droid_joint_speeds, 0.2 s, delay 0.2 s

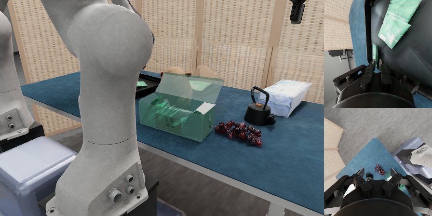R joints -23 -23 -19 -130 -8 107 50, 305 -560 364, -1 1 -100, -73 69 1, 85. L joints -10 23 -11 -131 61 120 -106, 477 219 64, 10 72 -69, -9 -68 -73, 14. Camera -301 -589 392, 76 52 -40, 56 -83 0

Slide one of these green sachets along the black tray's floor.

[0.00, 0.00, 0.00, 0.00, 0.00, 0.00, 0.00, 0.00, -0.01, -0.01, 0.01, 0.00, -0.01, 0.00, 0.01, 1.00]
